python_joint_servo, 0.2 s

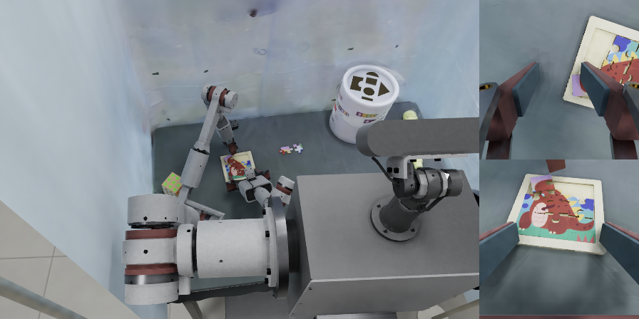R joints 120 -115 -148 -70 -20 73 48, 419 200 11, 70 22 -68, 29 -96 0, 78. L joints -109 -94 113 -103 -12 113 34, 521 241 33, 9 -17 -98, -89 -45 0, 46. Camera -206 237 1112, 53 -2 -85, -4 -100 0
right.servo_j([2.097, -2.000, -2.587, -1.224, -0.354, 1.272, 0.837])
right.gripper.move(0.078)
left.servo_j([-1.910, -1.641, 1.979, -1.795, -0.205, 1.972, 0.592])
left.gripper.move(0.046)

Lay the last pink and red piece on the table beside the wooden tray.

right.servo_j([2.103, -2.017, -2.566, -1.203, -0.338, 1.300, 0.825])
left.servo_j([-1.919, -1.648, 1.974, -1.809, -0.207, 1.997, 0.579])
left.gripper.move(0.047)
